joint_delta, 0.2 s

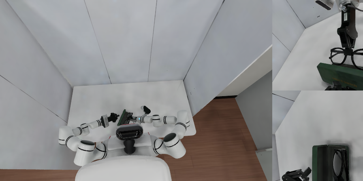R joints 40 91 -163 -88 -160 -12 304, 309 16 70, 30 67 -68, -27 -63 -73, 4. L joints -25 -83 165 64 155 -34 -171, 346 115 72, 44 -74 -50, -85 -16 -50, 0. Camera -107 -34 1363, 48 -3 -88, -7 -100 -1

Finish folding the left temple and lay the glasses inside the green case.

R524564493583508524502496
